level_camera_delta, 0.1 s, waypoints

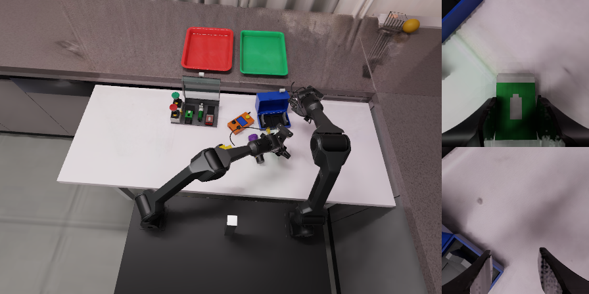R 400 889 629, 29 91 30, 70 1 -71, 40. L 286 966 499, 37 85 38, 71 1 -71, 34. Camera 995, 2 89 46, 100 -2 0

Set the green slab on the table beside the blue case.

R500500500499500500499 L502508500501501498466
